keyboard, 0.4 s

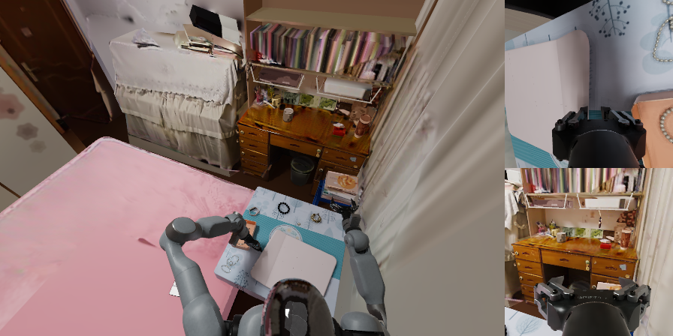R 476 1051 688, 11 24 96, 99 0 -11, 102. L 2 1292 480, 47 86 -19, -74 50 45, 25. Camera 1332, -2 75 66, 100 3 0

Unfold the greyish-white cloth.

L> d1 r1
